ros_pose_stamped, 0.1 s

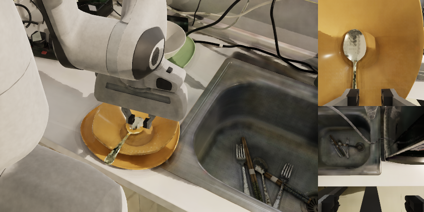R 330 -260 354, 5 1 -100, -2 -100 -1, 78. L 327 299 102, -24 -6 -97, 17 -98 2, 26. Camera -117 7 733, 59 32 -74, 49 -87 1
right_pose: {position: {x: 0.3298, y: -0.2604, z: 0.3536}, orientation: {x: -1.000, y: 0.011, z: -0.027, w: 0.007}}
right_gripper: {position: 0.0780}
left_pose: {position: {x: 0.3267, y: 0.2991, z: 0.1018}, orientation: {x: 0.989, y: 0.084, z: -0.122, w: 0.022}}
left_gripper: {position: 0.0257}

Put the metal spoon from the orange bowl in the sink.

left_pose: {position: {x: 0.3072, y: 0.3144, z: 0.1030}, orientation: {x: 0.990, y: 0.078, z: -0.116, w: 0.011}}
left_gripper: {position: 0.0277}
